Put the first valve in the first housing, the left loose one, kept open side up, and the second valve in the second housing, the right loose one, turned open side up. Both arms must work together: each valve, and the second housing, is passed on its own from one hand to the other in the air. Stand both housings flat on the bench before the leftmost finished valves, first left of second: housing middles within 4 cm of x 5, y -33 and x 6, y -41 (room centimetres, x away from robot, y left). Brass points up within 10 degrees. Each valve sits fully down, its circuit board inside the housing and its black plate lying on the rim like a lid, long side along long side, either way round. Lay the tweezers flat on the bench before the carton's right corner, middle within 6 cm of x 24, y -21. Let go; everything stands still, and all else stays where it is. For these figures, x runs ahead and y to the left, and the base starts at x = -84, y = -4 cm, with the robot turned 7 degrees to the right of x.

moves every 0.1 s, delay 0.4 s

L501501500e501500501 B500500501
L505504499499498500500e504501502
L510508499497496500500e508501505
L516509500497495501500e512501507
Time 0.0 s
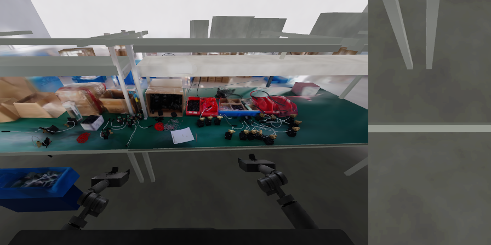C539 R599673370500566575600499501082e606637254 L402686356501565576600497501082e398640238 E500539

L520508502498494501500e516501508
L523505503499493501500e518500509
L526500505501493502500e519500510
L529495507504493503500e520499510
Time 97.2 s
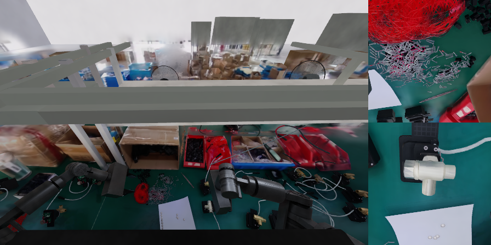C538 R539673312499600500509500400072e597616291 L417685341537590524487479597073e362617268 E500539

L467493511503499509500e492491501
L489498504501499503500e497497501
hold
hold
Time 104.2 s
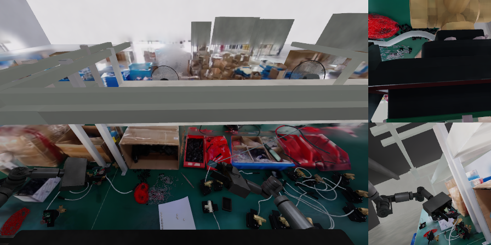C538 R531626329411458518500539592072e606636258 L384667344563567538460487591056e352613256 E500539

hold
hold
hold
hold
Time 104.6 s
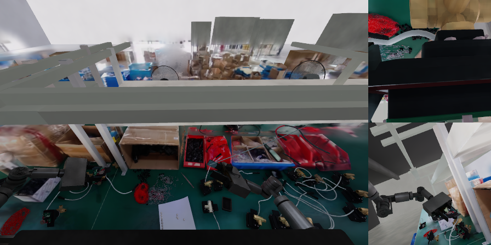C538 R531626329411458518500539592072e606636258 L384667344563567538460487591056e352613256 E500539

hold
L510500501500501497490e503502502
L539500504501502491490e510509503
L576497506503504484490e520518504
L607489503503505477490e531525505
L628477497501505470490e540529505
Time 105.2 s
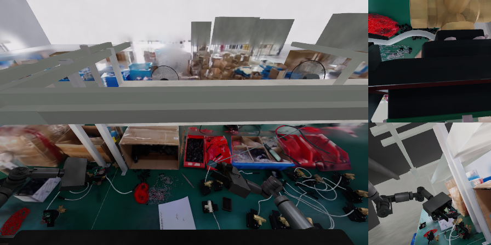C538 R531626329411458518500539592072e606636258 L388667345566564538459488591056e355616257 E500539

L638462490499505466490e547529505
L637448483496504464490e553527505
L629436477492504463490e556524503
L613430473489505466490e556519503
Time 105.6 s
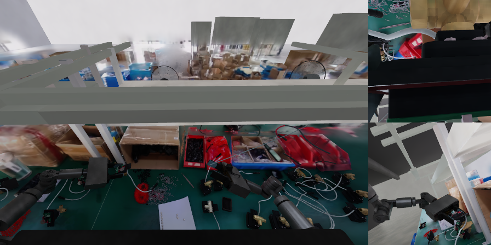C538 R531626329411458518500539592072e606636258 L429661347585538536462497593056e366623258 E500539

L594431472488505470490e553513502
L573438475488505475490e545508501
L552453479491505482490e535505500
L529472486495503490490e521502500
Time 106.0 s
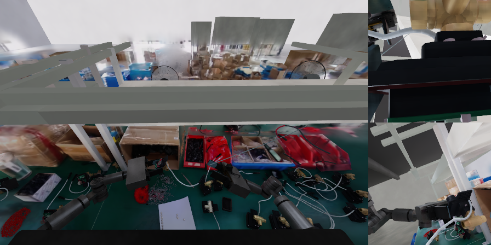C538 R531626329411458518500539592072e606636258 L485635339595491530473525593055e388633260 E500539

L510491494498502497490e507501500
L502499499
hold
hold
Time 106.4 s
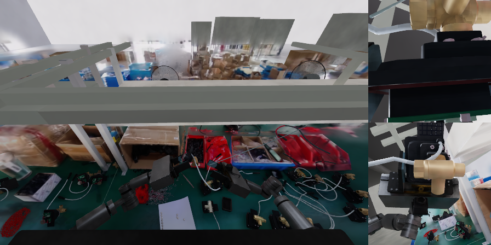C538 R531626329411458518500539592072e606636258 L509614331591468527488544589055e403636261 E500539

hold
R497499500
R495497501
R493495502499499500500
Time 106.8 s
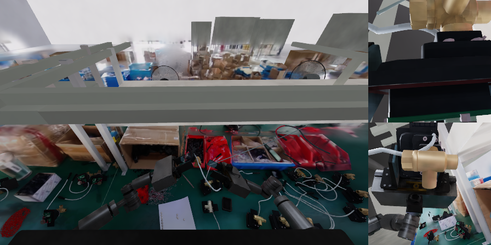C538 R531626329411458518500539592072e606636258 L509614331591469527489544589055e404636261 E500539

R490494503
R489494503
R489494503500499500500
R489494503
R489493503499499500500
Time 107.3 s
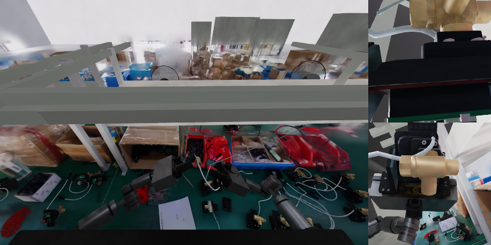C538 R528624330411458518500540592072e605635259 L509614331591469527489544589055e404636261 E500539

R489494502
R489495502
R489495502
R489495502
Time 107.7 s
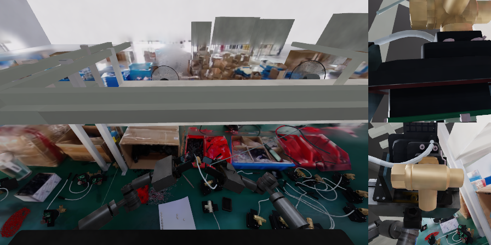C538 R523620332411458518499541591072e602635260 L509614331591469527489544589055e404636261 E500539

R490496502
R492497502
R494498501
R496498500
